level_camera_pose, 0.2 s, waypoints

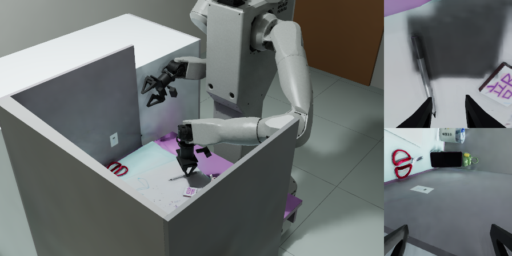R -204 1034 1746, -62 38 -69, -23 -93 -30, 89. L -24 1249 1492, -2 100 0, 32 1 -95, 35. Camera 1305, 0 56 83, 100 0 0
R449759687438538431477407470089 L494812623498600500532501405035

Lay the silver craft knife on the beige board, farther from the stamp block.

L493812626498600500536501407036
